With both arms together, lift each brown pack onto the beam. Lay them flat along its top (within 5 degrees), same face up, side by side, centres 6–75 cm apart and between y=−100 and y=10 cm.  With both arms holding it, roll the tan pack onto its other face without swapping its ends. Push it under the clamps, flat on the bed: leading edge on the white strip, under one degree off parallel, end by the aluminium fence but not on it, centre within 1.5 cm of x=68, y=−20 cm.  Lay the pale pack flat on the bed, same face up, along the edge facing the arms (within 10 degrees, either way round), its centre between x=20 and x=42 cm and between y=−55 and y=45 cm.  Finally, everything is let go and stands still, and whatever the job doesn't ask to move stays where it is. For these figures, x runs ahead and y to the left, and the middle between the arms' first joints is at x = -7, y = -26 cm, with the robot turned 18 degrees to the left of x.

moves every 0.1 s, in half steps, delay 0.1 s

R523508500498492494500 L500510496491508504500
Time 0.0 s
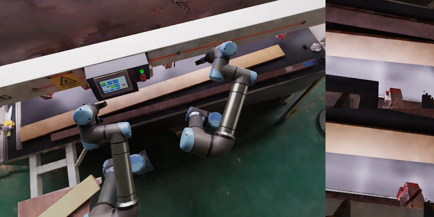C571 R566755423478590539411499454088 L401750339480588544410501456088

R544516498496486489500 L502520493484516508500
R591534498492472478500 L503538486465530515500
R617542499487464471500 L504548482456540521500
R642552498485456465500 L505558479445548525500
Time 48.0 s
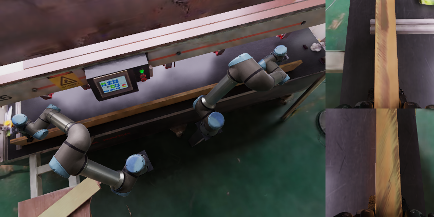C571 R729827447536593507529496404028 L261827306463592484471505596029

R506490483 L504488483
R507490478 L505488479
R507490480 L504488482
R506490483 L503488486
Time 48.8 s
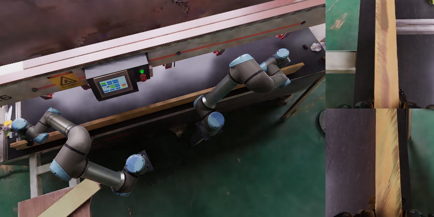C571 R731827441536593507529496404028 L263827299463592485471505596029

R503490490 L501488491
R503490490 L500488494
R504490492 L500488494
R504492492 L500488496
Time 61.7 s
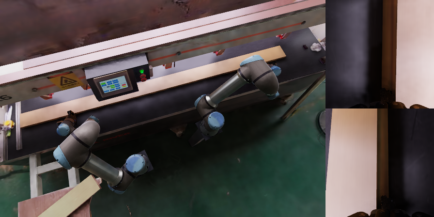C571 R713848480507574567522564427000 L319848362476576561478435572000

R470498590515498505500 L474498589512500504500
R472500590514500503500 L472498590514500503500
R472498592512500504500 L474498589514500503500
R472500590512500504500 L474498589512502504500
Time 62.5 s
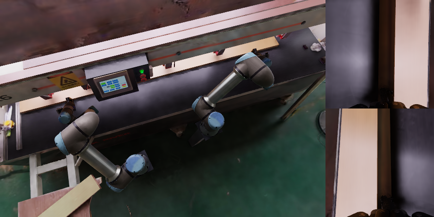C571 R703847512504563577519575437000 L310847394473565571481424562000

R475502580 L476502579
R479500563 L483500562
R482500549 L487500550
R487502535 L490502531
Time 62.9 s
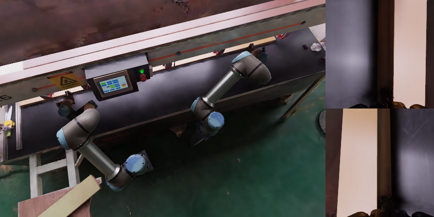C571 R700847524504563578519576438000 L306847405473564572482423561000

R489502528 L491502527
R493502515 L495502515
R496500508 L498500507
hold
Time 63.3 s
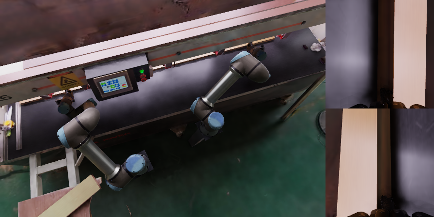C571 R699848527503563578519576438000 L305847409473564572482423561000

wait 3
R498500505 L499500503
R496500508 L498500507
R498502505 L498500507
L498502505
L498502501
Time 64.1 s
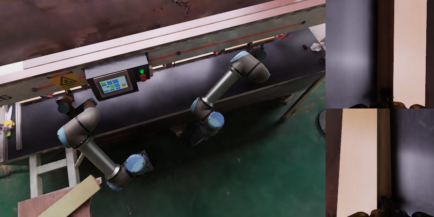C571 R698848528503563578518576438000 L305847409473564572482423561000

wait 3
R507496478 L507496478
R512492457 L514492456
R525480420 L525482418
R533470400 L530474399
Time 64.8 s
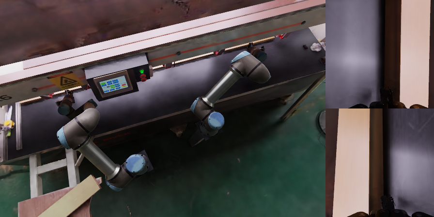C571 R700847521503563578518576438000 L307846403473564572481423561000

R540464374 L536468373
R543462364 L537464366
R537454360499502496514 L524454359496494506514
R532446364495504493510 L509446360493488509511
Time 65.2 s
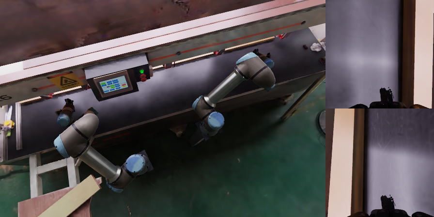C571 R707842497503563578518576438000 L313841379473564571481424562000

R517434376489506489530 L478434363487480518530
R509430383486506486519 L461430369484476521518
R497422396483508483540 L442422379478470527540
R495420401483510483532 L435422384476466528531
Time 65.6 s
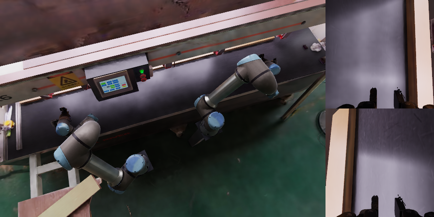C571 R709830476511568572522569431031 L308829355455566560481428566030

R492420411483510483540 L429422390476466528540
R493424413483510483539 L429424392478466527536
R494440432486508486538 L445438416482474522534
R493454447489506489527 L460452434487480516522
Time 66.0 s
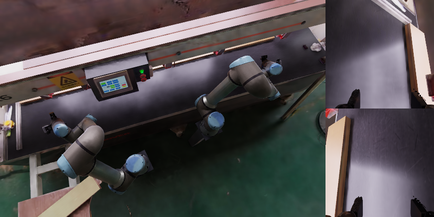C571 R707816461523574564524559423073 L295816337433564539479434572077

R496476474494504496515 L481476467492492507510
R500488487 L491486486497496503500
hold
hold
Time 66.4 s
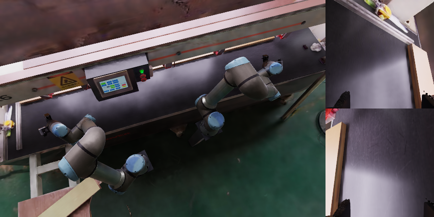C571 R707814457525575561523557421088 L293813332430563534478436573087

hold
hold
L505490479503492497500
L510484458505484492500
L519470414509470484500
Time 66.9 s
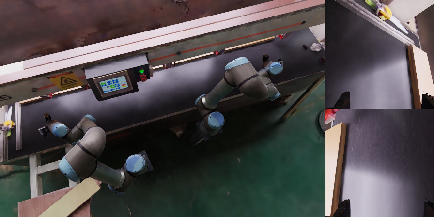C571 R707814457525575561523557421088 L294812330430564532473435571087

L524464388512462476500
L531452360515452471500
L531452356516448468500
L534450351516446468495
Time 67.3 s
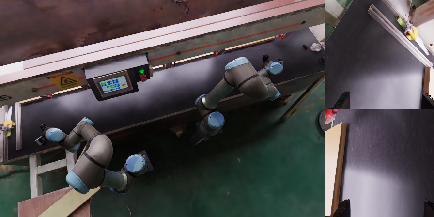C571 R707814457525575561523557421088 L298804307435573519445437555087

L534452351516448468495
L538456351517448470494
L541462352517448470500
L544470351516448468500
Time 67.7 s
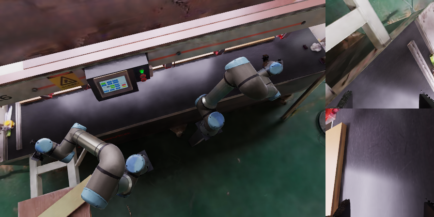C571 R707814457525575561523557421088 L305796280446584507420446526082

L544472351516448468500
L548478349516448468500
L551484351517448470500
L553490352517448470500
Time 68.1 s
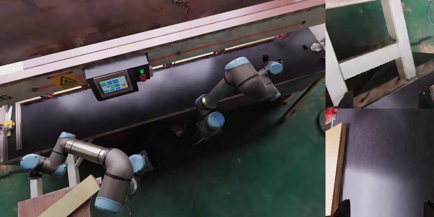C571 R707814457525575561523557421088 L314792253463593500407463493081

L553494352517450470500
L555498351517450470500
L558502352516450468500
L554504360515452471500
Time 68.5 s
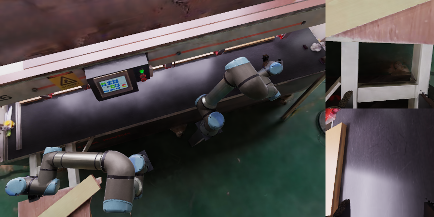C571 R707814457525575561523557421088 L324791226481598501410483460081

L551502368513454472500
L538504398511464479500
L531502422509472484500
L514504463504488494500
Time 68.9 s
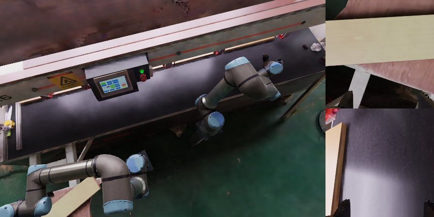C571 R707814457525575561523557421088 L331792206494600505421499439081

L506502483
hold
hold
hold
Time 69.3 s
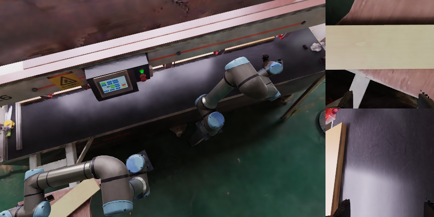C571 R707814457525575561523557421088 L332792204495600506422500437081

L504512492
L510522486
L518544470
L524560461502498499500
L532584448
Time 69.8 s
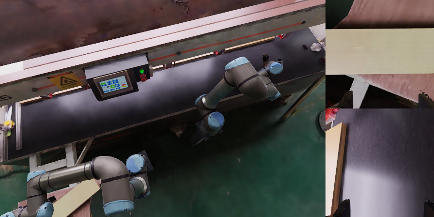C571 R707814457525575561523557421088 L335798200495600506422499437081

L537596439
L542610431503500501500
L545614426
L543612428503498503500
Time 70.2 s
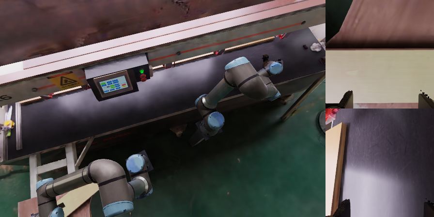C571 R707814457525575561523557421088 L342816188494600507422500437081

L543606433
L532592449
L524582461
L512570481
